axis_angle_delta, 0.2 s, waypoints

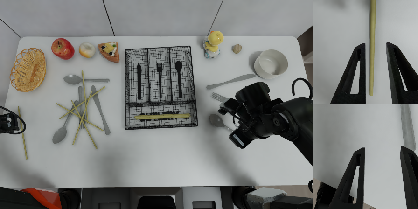R 220 -266 97, 0 0 -100, 63 -78 0, 26. L 251 485 48, -1 0 -100, 32 -95 0, 15. Camera 147 1 699, 27 -1 -96, -2 -100 1

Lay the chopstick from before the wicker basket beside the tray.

right position: 0.0 0.0 0.0; gripper: 2.6
left position: 0.1 0.2 -1.1; rotation: 0.73 -0.69 -0.06 0.2; gripper: 1.4
